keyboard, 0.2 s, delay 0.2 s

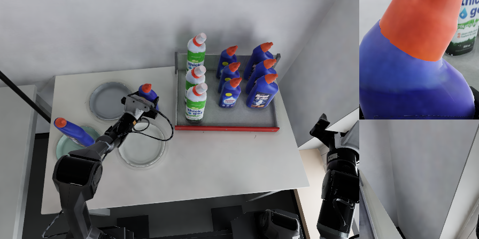R 426 629 244, 40 46 79, 89 0 -45, 93. L -118 861 459, 45 25 86, 88 -1 -47, 68. Camera 974, 0 92 39, 100 0 0

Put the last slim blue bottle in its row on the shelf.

L> r6 w1 x22
